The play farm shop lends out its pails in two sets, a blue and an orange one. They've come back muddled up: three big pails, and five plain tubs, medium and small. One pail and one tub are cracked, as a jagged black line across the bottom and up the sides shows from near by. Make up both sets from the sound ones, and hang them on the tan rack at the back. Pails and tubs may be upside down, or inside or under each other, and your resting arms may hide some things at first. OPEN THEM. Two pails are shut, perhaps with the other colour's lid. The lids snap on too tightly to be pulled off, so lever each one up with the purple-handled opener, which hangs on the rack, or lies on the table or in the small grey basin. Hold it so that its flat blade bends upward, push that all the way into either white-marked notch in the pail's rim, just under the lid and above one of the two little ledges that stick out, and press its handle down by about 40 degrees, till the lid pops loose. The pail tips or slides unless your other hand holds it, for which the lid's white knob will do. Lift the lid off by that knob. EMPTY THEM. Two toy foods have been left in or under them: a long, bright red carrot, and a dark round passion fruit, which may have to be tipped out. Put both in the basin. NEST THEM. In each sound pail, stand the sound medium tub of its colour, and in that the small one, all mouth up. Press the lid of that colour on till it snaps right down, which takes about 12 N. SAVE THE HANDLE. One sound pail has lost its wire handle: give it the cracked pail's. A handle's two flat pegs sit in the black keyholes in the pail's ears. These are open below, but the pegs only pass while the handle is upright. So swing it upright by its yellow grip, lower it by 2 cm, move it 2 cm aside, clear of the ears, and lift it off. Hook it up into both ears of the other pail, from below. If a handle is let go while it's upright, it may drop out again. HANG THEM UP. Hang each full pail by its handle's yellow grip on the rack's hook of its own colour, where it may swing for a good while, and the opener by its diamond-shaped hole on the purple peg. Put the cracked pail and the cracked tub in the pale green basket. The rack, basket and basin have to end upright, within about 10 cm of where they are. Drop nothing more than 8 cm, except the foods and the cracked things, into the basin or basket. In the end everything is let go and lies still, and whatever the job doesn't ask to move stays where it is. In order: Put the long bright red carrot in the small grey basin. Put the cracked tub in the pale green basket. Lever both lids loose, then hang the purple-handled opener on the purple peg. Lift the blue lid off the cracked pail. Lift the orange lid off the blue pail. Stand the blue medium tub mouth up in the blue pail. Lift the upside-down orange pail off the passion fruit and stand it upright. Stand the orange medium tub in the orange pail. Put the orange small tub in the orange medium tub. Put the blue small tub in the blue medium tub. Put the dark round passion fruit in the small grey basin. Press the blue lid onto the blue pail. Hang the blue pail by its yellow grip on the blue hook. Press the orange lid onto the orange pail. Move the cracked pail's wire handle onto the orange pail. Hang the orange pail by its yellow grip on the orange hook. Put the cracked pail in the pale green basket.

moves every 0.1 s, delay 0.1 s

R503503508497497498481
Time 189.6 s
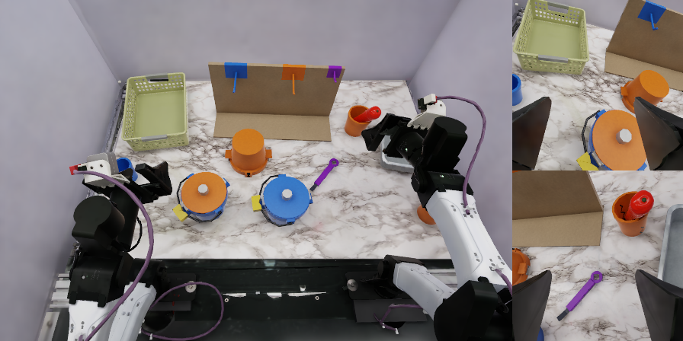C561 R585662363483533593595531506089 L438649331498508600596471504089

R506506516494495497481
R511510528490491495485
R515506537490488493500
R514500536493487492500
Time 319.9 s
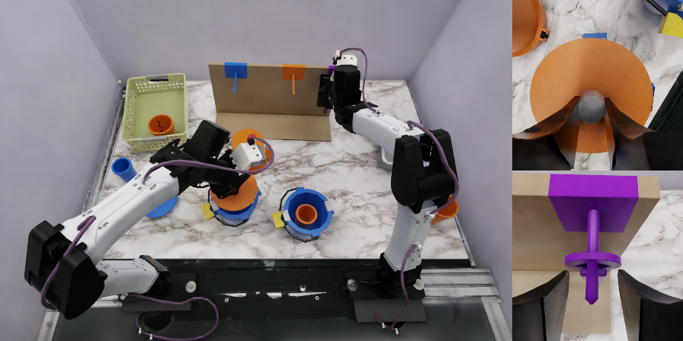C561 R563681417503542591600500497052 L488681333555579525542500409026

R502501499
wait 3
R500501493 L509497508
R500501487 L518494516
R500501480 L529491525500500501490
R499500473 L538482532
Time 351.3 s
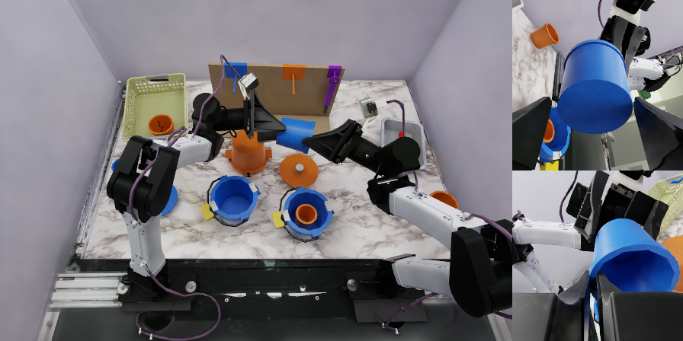C561 R532645347414479547521569569007 L520654358599489497489407465088

R516501493 L470504500
R512503490501496495494 L458505504501496500500
R504504485501493490494 L452505506501494500500
R497504484501492489494 L460502504502494500500
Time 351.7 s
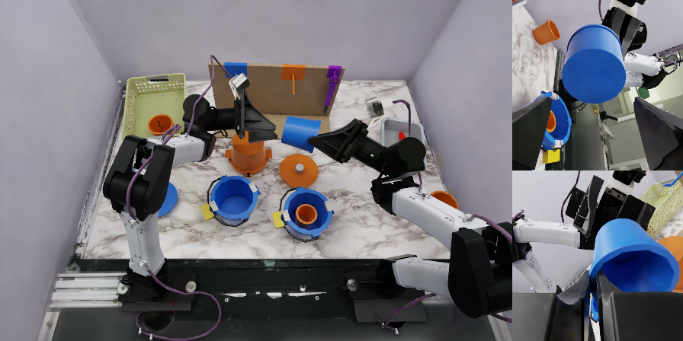C561 R535646347414481547523568570007 L510656361599490500490406466088

R491504485501492486494 L460496505503492499500
R486504487502492485494 L460493505504491499500
R481506486502491483494 L455492507504489499500
R485507488501492486494 L465493505504491499500
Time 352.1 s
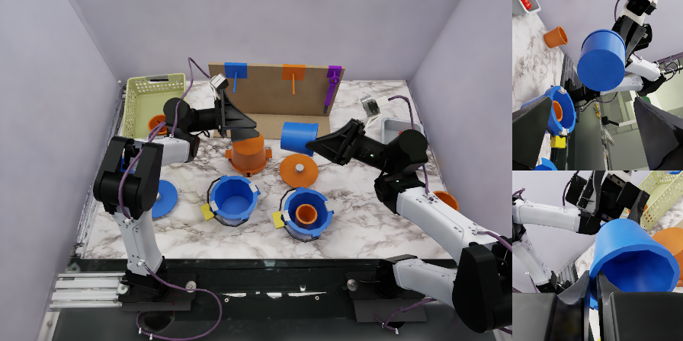C561 R532646344409490541527562574007 L499656364599490508493406466088

R486509488500493486494 L464495506503490500500
R486511488500493485494 L464496506502490500500
R482509485501492483494 L458497508502489500500
R480506484503492482494 L451496512502487500500
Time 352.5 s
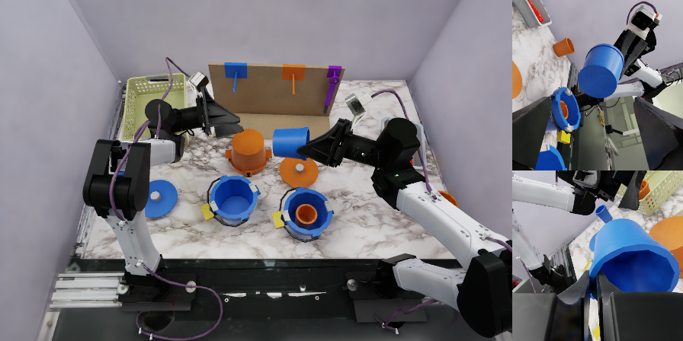C561 R526648341406502534529557577007 L488655368598490518497407464088

R481508486503493481494 L449497512502486500500
R482511486502493481494 L452498510502487500500
R489512490500495485494 L468497504502491500500
R490516491499496485494 L468497505502491500500
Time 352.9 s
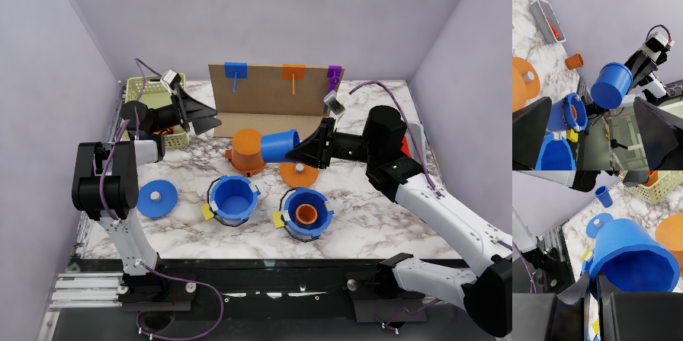C561 R519647338405514528531548582007 L473655374594490532502407464088

R489516491499496484494 L466497506502490500500
R483513488500494482494 L458497509502488500500
R477510485502491479494 L457497510502488500500
R476513484503491476494 L462497509502489500500
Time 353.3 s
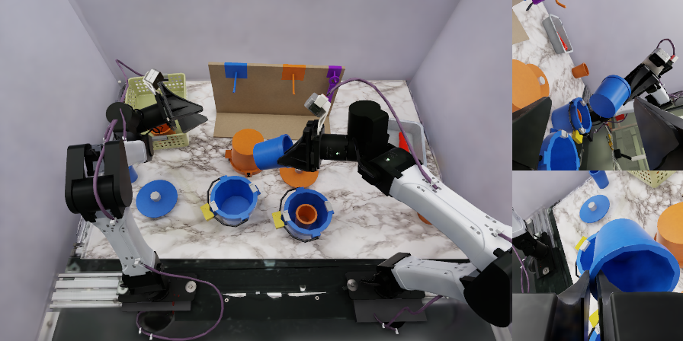C561 R514650336407528523534542584007 L462655377591490541505407464088

R475517483503490474494 L478498505502493500500
R476520482503491472494 L489498502502496500500
R478521482503491471494 L496498501
R480521482503491471494 L497498501
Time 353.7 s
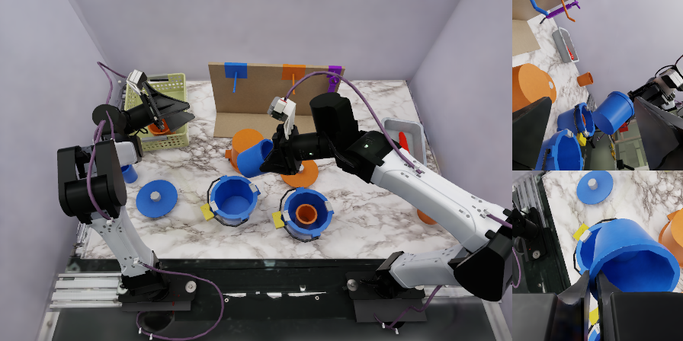C561 R503653332412545516532530590007 L457655378589490545507407465088

R482520482503491471494 L497498501
R484521483503491471494 L497498501
R485521483504491470494 L497498501
R487521483504491471494 L498498500
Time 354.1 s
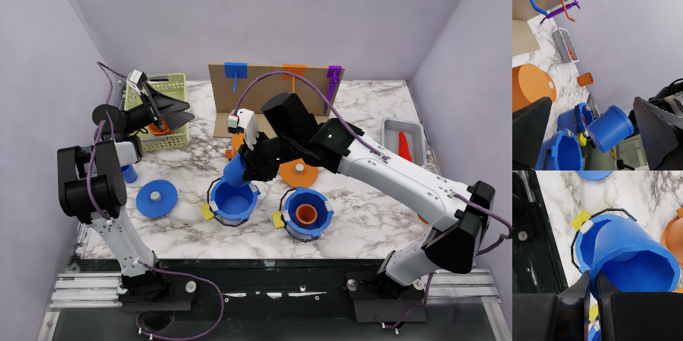C561 R492657327427567510528516595007 L457655378589490545507407464088

R496517486502494477494 L498498500
R501516487501495479494 L499499501
R504514489501496480494
R500510490501495481494
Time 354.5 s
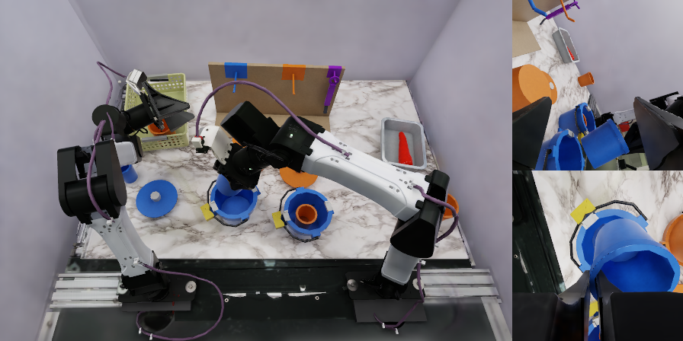C561 R487662324440579509524507597007 L457655378589489545507407463088

R501509490500496485494
R506512489499496486494
R510511490499497486494
R507507492499497488494
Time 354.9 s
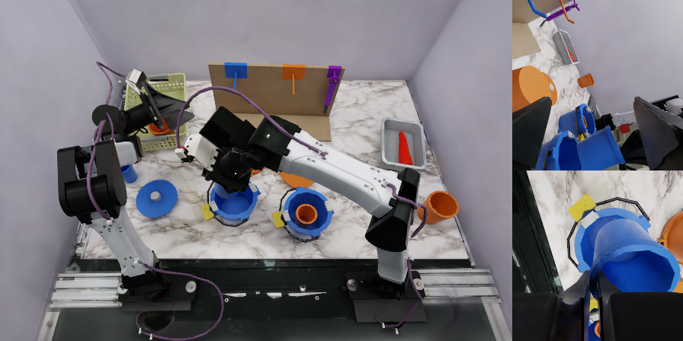C561 R484665323451587509520501598007 L457655378588489546507407463088

R504507492499496489494
R505508491498497489494
R508509491498497488494
R508508492498497489494
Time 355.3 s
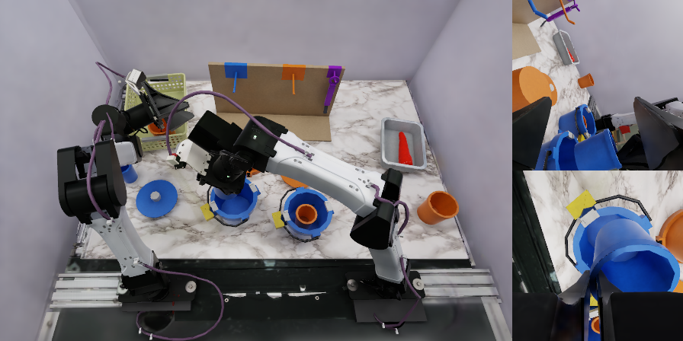C561 R482667323457590509517498599007 L457655378588489546507407463088

R510506492498498491494
R511504492498498493494
R511501493497499495494
R510499494497500496494
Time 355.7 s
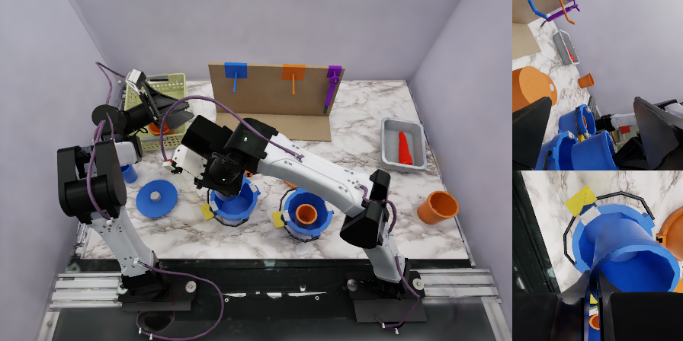C561 R482668322461592509515496599007 L457655378588489546507407463088

R509499494497500497494
R508499494497500497494
R507500495497500497494
R505500496
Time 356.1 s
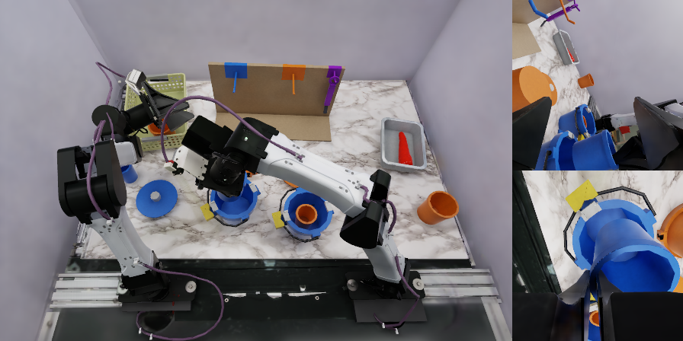C561 R484668322463593508515497599007 L457655378588489546507407464088

R503500497
R501502498
R500502499
R499502499
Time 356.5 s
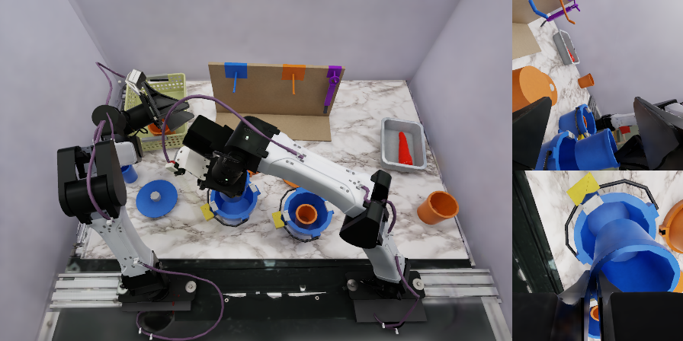C561 R484668321464593508515497599007 L457655378588489546508407463088

R499502499
R499501499
hold
hold
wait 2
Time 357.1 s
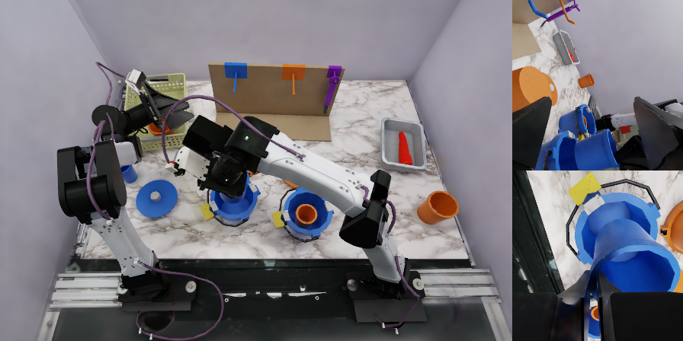C561 R484668321464593507514498599007 L457655378588489546508407463088

R498506502500500497494
R497512503500500493494
R496524504499500491494
R498534503500500489494
R504541501500500491494
R505541500502500494494
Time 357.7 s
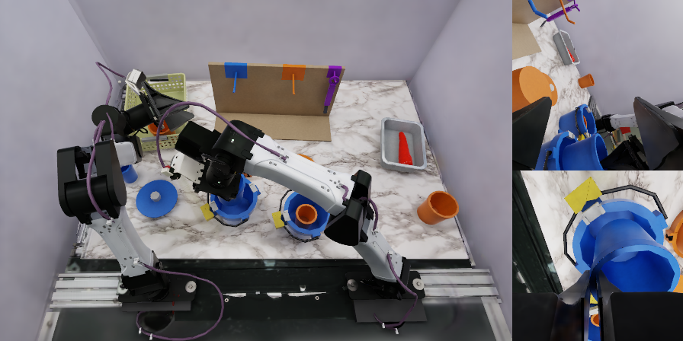C561 R482677321472596504514500599007 L457655378588489546508407463088

R503533502502500497494
R498518505505500503494
R492503507507500508494
R494504506506500507494
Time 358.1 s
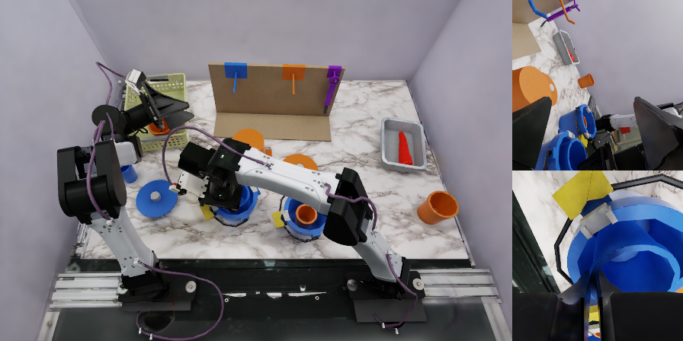C561 R484693320479598501514502599007 L457655378588489546508407463088

R496501505506500506494
R495495506506500506494
R497492505506500506494
R497489505505500506494
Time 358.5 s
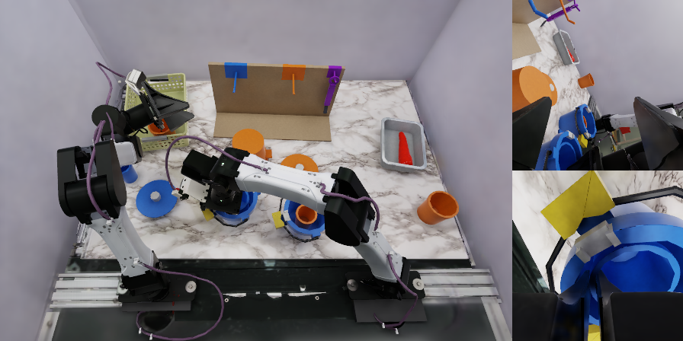C561 R484699321478598501514502599007 L457655378588489546508407463088

R499490504505500505494
R499492504505500504494
R500492504505500504494
R499494505504500503494
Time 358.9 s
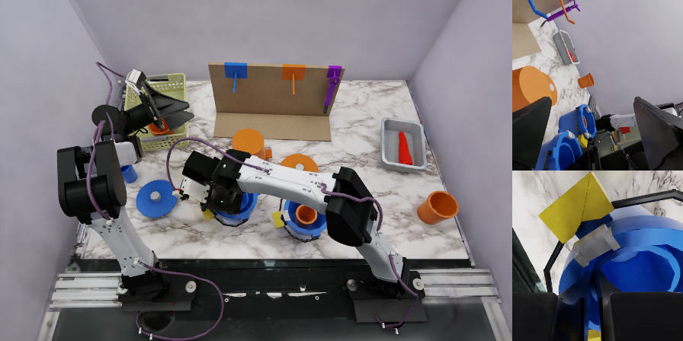C561 R484699321477597502514501599007 L457655378588489546508407463088

R499496504504500503494
R499496504504500502494
R501496504504500502494
R501495504503500501494
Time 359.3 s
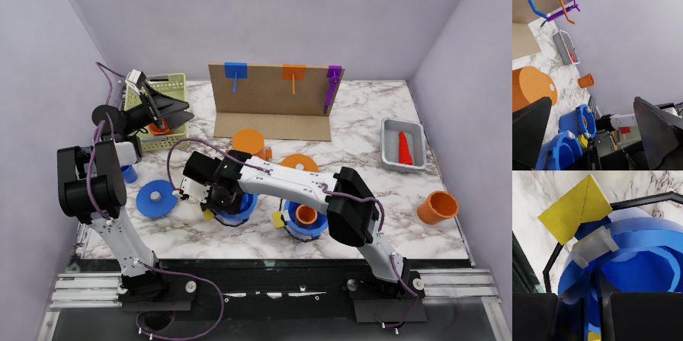C561 R483699321475597503514500599007 L457655378588489546508407463088

R501495503503500501494
R501495503503500501494
R501495503503500501494
R501495503503500501494
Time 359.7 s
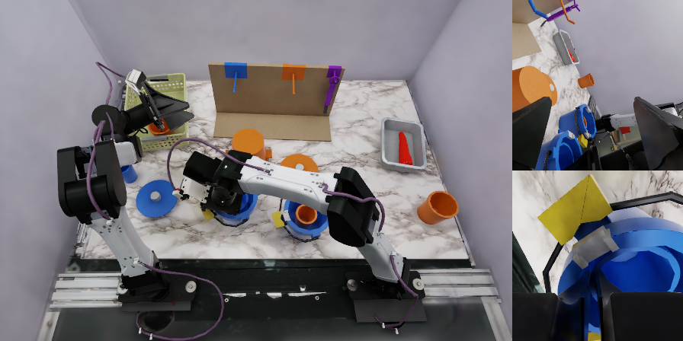C561 R483699321475597503514500599007 L457655378588489546508407463088

R501495503
R501495502
R501495502
R501495501
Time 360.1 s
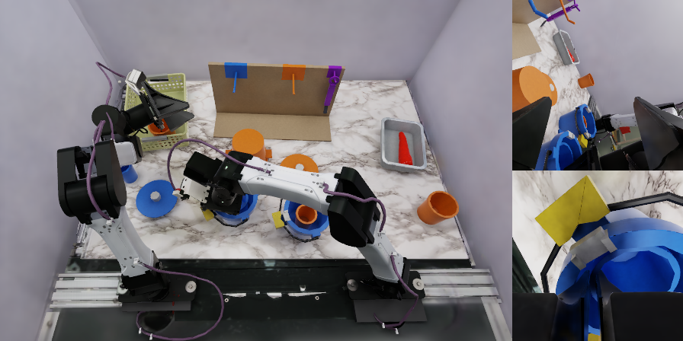C561 R483699322475597505514499599007 L457655378588489546508407463088

R500495500
R500495499
R500495499
R500496499
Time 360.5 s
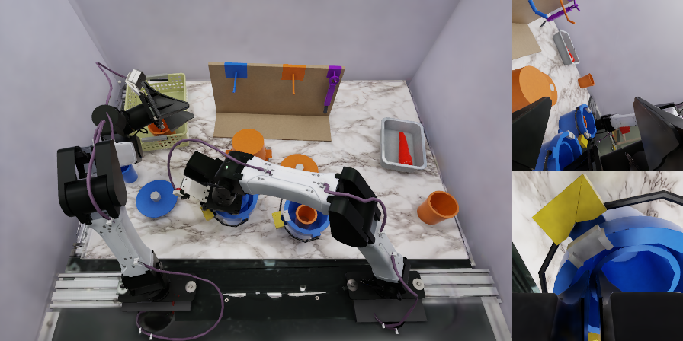C561 R483698322474596506515498599007 L457655378588489546508407463088

R500498499
hold
hold
hold
R500500499500500500514
